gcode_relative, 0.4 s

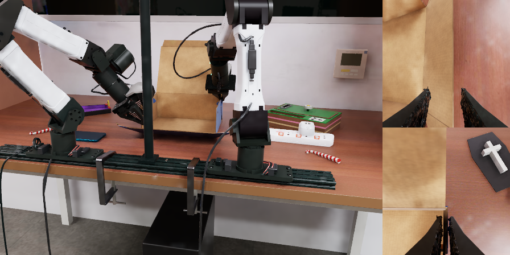R 437 -126 99, 63 0 -77, 2 -100 2, 5. L 175 81 83, 30 -56 -77, -93 0 -36, 34. Camera -749 -257 367, 93 19 -31, 20 -98 1

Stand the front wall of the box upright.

T1 G91 G1 X0.0 Y0.0 Z0.0 A0.0 B0.0 C0.0 S0.9
T2 G91 G1 X4.6 Y-12.1 Z-11.0 A-0.1 B-0.3 C0.2 S34.4
